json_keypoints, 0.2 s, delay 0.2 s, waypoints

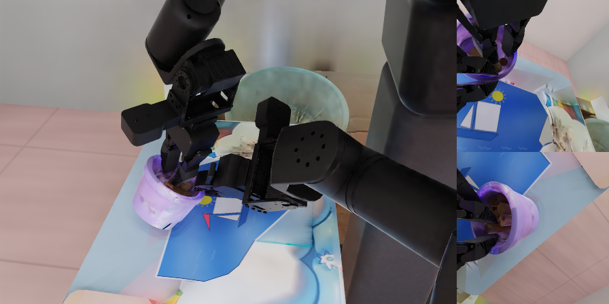R 372 3 84, 31 -17 -94, 68 -65 34, 22. L 321 8 62, 64 -48 -60, -76 -29 -58, 7. Camera 189 621 587, 11 -80 -58, -99 -14 0
{"right": {"points": [334.9, 23.3, 196.5, 357.7, 16.8, 77.0, 386.6, -10.7, 91.5]}, "left": {"points": [244.6, 66.3, 133.9, 311.1, 4.1, 54.5, 331.9, 12.1, 70.4]}}

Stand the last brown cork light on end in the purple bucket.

{"right": {"points": [323.1, 17.3, 224.3, 345.3, 11.1, 104.5, 374.9, -17.2, 119.4]}, "left": {"points": [244.6, 66.3, 133.8, 313.7, 5.3, 56.2, 328.9, 11.2, 67.8]}}
